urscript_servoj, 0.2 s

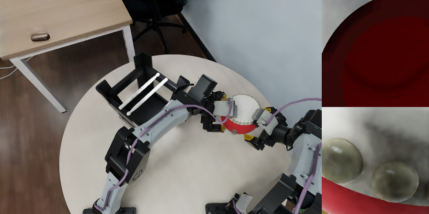R joints -43 79 59 -56 -49 -94, 279 -322 182, 64 44 -63, 73 -62 30, 94. L joints -44 122 105 -33 32 51, 332 -219 172, 3 -76 -65, -95 19 -26, 94. Camera -34 17 889, 50 0 -87, -4 -100 -2
servoj([-0.7483, 1.3783, 1.0376, -0.9750, -0.8528, -1.6393]) # right
rq_move(0) # right
servoj([-0.7752, 2.1270, 1.8366, -0.5673, 0.5505, 0.8958]) # left
rq_move(0) # left

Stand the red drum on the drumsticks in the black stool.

servoj([-0.6623, 1.3389, 1.1881, -1.1618, -0.8643, -1.5688]) # right
rq_move(1) # right
servoj([-0.7465, 2.0087, 1.8990, -0.7364, 0.5788, 0.8966]) # left
